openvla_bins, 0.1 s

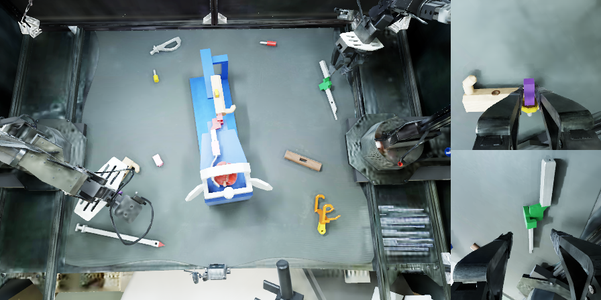R 324 -227 832, -36 50 79, 86 -15 49, 43. L -292 109 766, 1 25 97, -53 82 -20, 11. Camera 812, 1 -25 -97

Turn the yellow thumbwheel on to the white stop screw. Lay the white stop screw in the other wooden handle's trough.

128 128 128 128 128 128 188 127 128 128 128 128 128 0
